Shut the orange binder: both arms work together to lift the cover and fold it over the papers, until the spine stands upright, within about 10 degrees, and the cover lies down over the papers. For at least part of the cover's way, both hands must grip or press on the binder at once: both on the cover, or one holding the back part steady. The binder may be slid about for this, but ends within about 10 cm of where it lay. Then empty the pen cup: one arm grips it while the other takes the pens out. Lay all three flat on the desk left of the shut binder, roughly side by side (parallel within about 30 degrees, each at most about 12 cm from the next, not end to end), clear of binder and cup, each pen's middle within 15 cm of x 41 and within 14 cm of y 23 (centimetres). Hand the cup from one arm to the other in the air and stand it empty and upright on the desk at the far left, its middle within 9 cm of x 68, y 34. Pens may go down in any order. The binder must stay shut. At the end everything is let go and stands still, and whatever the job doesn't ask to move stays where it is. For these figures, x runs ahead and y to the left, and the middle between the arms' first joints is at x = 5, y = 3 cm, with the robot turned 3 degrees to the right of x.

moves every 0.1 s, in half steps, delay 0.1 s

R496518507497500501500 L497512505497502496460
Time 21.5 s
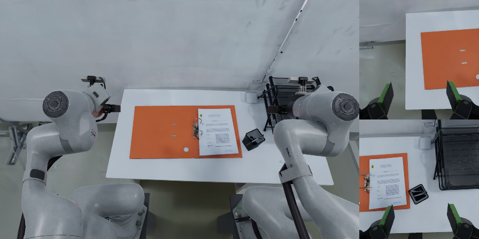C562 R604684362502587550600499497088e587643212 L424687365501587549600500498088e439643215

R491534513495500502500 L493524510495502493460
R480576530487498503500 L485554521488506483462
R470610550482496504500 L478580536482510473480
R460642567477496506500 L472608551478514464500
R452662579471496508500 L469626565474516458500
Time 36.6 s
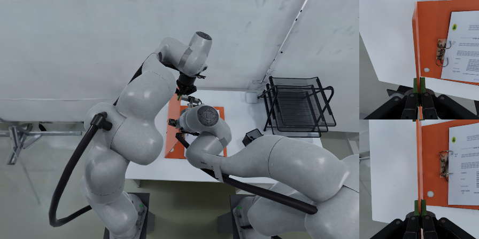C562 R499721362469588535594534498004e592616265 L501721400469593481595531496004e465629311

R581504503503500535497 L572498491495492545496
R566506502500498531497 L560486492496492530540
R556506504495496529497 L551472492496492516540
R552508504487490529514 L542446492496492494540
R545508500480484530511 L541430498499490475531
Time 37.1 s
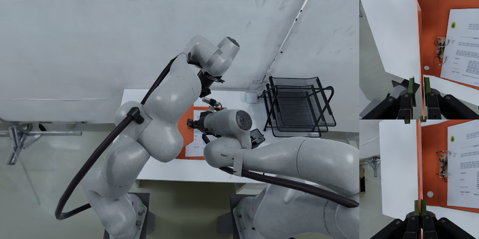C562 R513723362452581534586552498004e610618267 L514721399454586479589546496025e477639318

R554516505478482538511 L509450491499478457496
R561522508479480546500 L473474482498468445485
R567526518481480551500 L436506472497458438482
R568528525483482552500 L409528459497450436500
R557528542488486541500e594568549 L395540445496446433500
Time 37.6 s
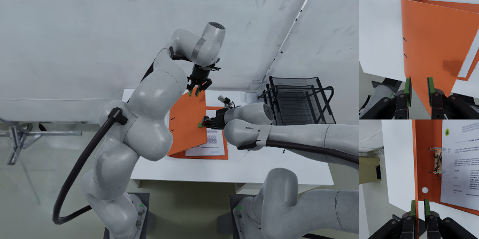C562 R528731366435573520574567498015e630626278 L515714401483596477598520510029e467632314

R548526560494492526500 L395546438497446434500
R541530579500496509540 L398546435497446434500
R540538590503498495540 L404544438499446435500
R543554593504500488539 L408540443499446435500
R549570594505502482525 L410538448499446435500
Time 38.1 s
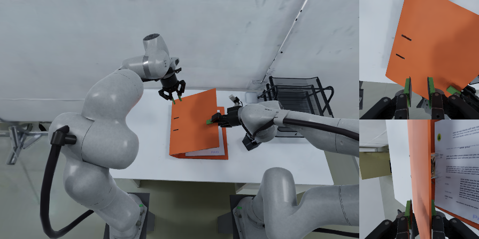C562 R538739375425565514565576498037e641636287 L496722396531592478589480541030e447620302

R554586592507504481520 L409536454499446435500
R557594591512506481508 L409532459499446435500
R554596588513506482507 L411530464501446436500
R551594581513506484500 L411528469501446436500
R539584564513506487500 L412526471501446436500
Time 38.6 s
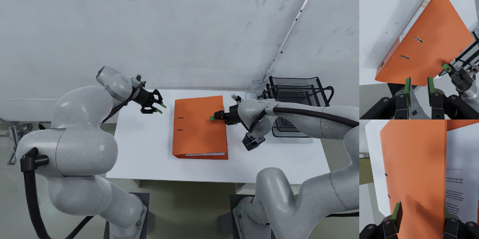C562 R548758388432571518572569497064e638638303 L477731389571571496556448565030e435617294

R529572550515508492500 L413522472500446433500
R524558537515506496500 L411520477500446433500
R523548530513506500500 L406528486500446433500
R535528529513504502500 L407534494498450436500
R546512530510502503500 L407542498498454441500
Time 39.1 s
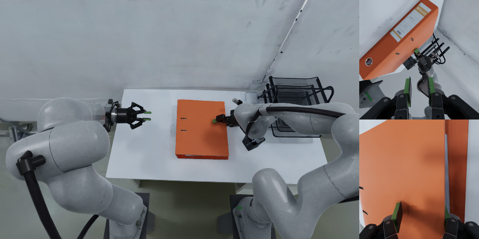C562 R555772391439576523577564497063e638644313 L461734382590535524506434575030e430618297

R555498532510502503500 L428540506498466459500
R563490531510500503500 L449534512497478474500
R556486526508500502500 L471522517497488487500
R549486522507498504500 L485504521499494493500
R532486521505498503500 L487494521
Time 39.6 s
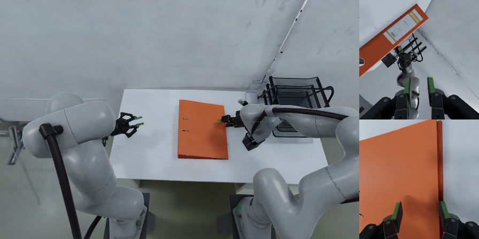C562 R563775393439575525577564496063e642647311 L452741380590517540479437575030e429624313

R520486519506498501500 L490492520
R513488518506498501500 L489494517
R509488518506496501500 L491498513
R509488518506496501500 L491502509
R509488518506496501500 L494506504
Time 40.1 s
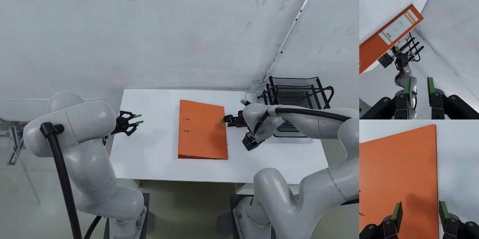C562 R565775393439575526577564496063e643647309 L451739382590515541477436573030e430624313

R510490516 L495506502
R508492511 L500504500
R504494504
R499496502
R496496500 L503496499
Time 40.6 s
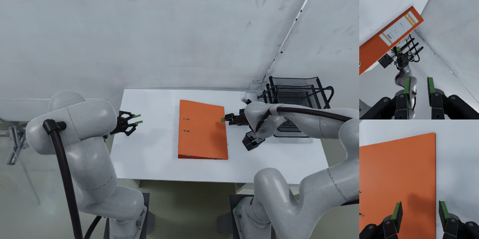C562 R567774395438574526577564499063e643647309 L450740383590515541476437574030e430625315

R494498499 L503496499
R496498500 L503496499
L503496499
hold
hold
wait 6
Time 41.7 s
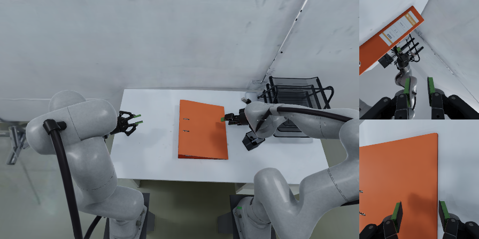C562 R566773395438574527576565499063e643647308 L450740383590515541477437574030e430625315

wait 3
R496488500499504493465
R493474501497508487465
R487444503496518471467
R489422499494526454484
R503408486488540438500
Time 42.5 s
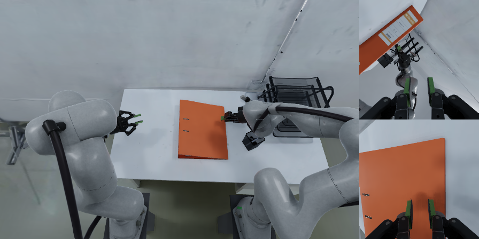C562 R563768398439574529576564497028e639643307 L450740383590514541476437574030e430625315

R521404472487548424500
R552422454484562420500 L501504498
R585444438485572419500e237384355 L501504498
R615476419480586425500e318430359 L501504498
R632488407479600431500e390462367
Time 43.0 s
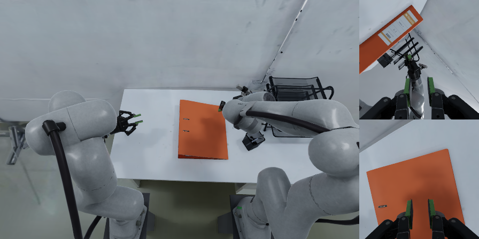C562 R559747398468587538588542477028e606620294 L450739383590514541476437574030e430625315

R636478398481616435500e438476366
R643464388485630432500e459482363
R657462375488640422500e460486361
R674458364494650414500e459488368
R694464351503650405500e457492371
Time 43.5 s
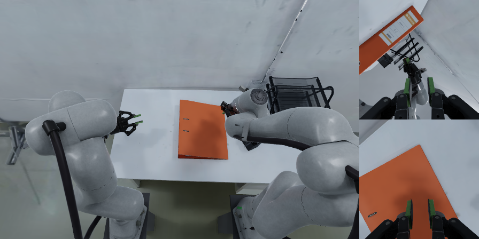C562 R564745391490594532584526451028e596616284 L450740383590515541476437574030e430625315

R711470344513646399500e456494382
R719484332526636395500e454498392
R716498324535622395500e455500408
R696508328540602403500e456500427
R670516335541582413500e461502449
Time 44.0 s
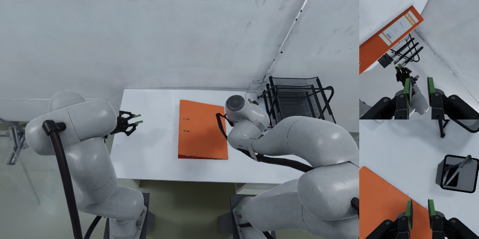C562 R581745372536591520553498415028e593615272 L450740383590515541476437574030e430625315

R629516363536558433500e470502467
R588516396525538454500
R547512438513518478500
R522506469504508491500
R511502483
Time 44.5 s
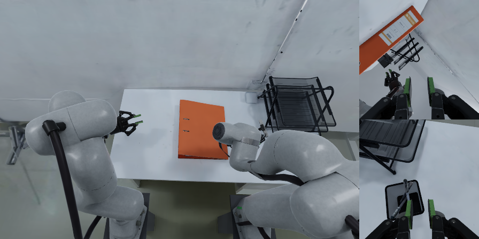C562 R600748353570569517524500403028e588615267 L450740383590515541476437574030e430625315

R507502486
R504502487
R504504487
R503506486
R501504489
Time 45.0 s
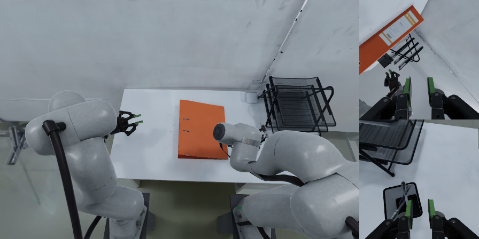C562 R601748353571569517523500403028e588615267 L450740383590515541476437574030e430625315

R499502493
hold
R496498500
R497500501
R497500501
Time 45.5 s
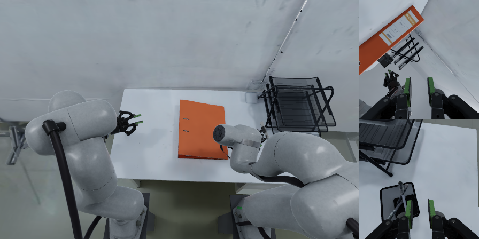C562 R601748351571568517523500403028e588615266 L450740383590515541477437574030e430625315

hold
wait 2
R505512503
R511520505
R521544511
R529570514
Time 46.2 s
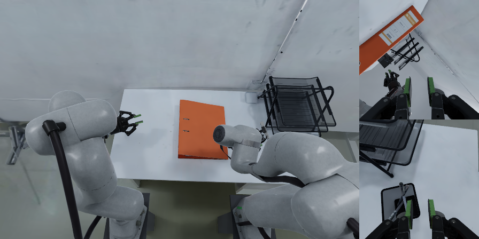C562 R602748352572567518523501403028e588615267 L450740383590515541477437574030e430625315

R529586517
R530596515493504505500
R523588516491504504500
R519574521493504505500
R512558521493504505500
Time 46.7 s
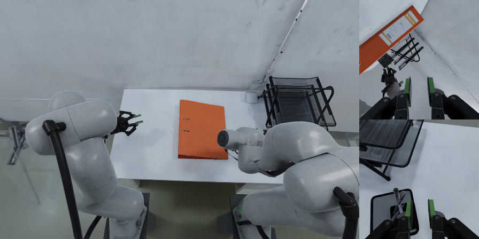C562 R608757353572566520524502403028e586615278 L450740383590515541477437574030e430625315

R507546521495502506500
R503536517496502504500
R498528513497502505500
R497526510497502505500
R496524509496502504500
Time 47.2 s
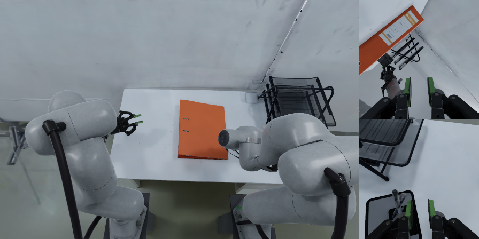C562 R610761354573566519524501403028e586616285 L450740383590515541477437574030e430625315

R496524509496502504472
R496522507496502504472
R497518505496502503474
R498512504497502501491
R498508499
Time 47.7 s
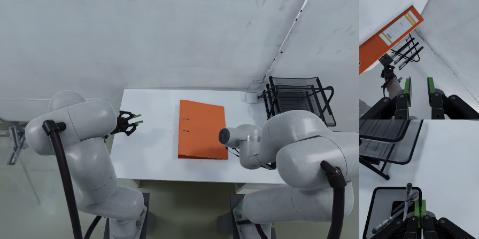C562 R610763356572568518523501403003e586617288 L450740383590515541477437574030e430625315

R496508494
R497508492
R497508492
R497508492
R497508492
R497508492
R495502493
R492494494
R484468501497498501497
R474440507
R453410535493488501497
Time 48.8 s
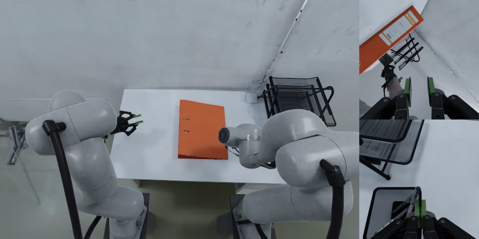C562 R609763357571568517523500403003e585617288 L450740383590515541477437574030e430625315

R440380562494478499497
R425362596491464496497
R416356614489454495497
R409362624484446492497
R404370624482444491497
